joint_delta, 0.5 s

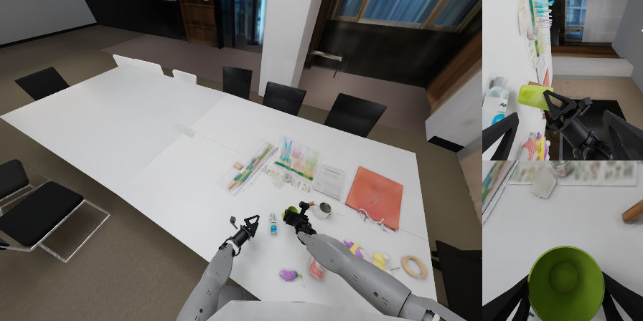R joints -3 -37 47 84 -73 3 -32, 498 -217 107, 73 1 -69, -24 -93 -26, 68. L joints -12 6 -19 -69 77 22 37, 441 -14 153, 71 -71 -1, 2 0 100, 89. Torso joints -30. Base. Camera 156 59 1007, 63 1 -78, 1 -100 -1

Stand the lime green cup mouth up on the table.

R458515530470541431393459 L500500500500500500500501 B500500500
